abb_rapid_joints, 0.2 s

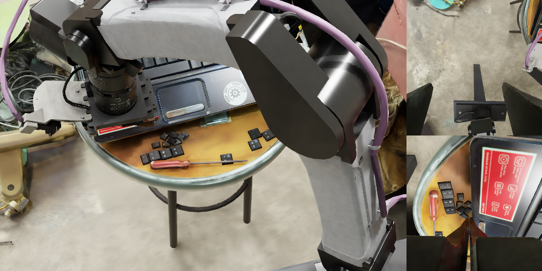R joints 43 112 83 -55 1 -49, 285 -4 60, 9 5 -100, 100 3 9, 0. L joints 12 86 110 -87 5 9, 277 280 317, 47 2 -88, 3 -100 0, 87. Camera -120 4 713, 48 -12 -87, -23 -97 0
T_ROB_R: MoveAbsJ [43.2,112.2,82.6,-54.9,1.1,-49.0], vmax, fine, tool0;
T_ROB_R: g_MoveTo 0.0;
T_ROB_L: MoveAbsJ [11.9,85.9,110.4,-86.7,4.7,9.1], vmax, fine, tool0;
T_ROB_L: g_MoveTo 87.0;

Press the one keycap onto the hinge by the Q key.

T_ROB_R: MoveAbsJ [44.7,109.8,79.3,-52.3,-2.7,-47.5], vmax, fine, tool0;
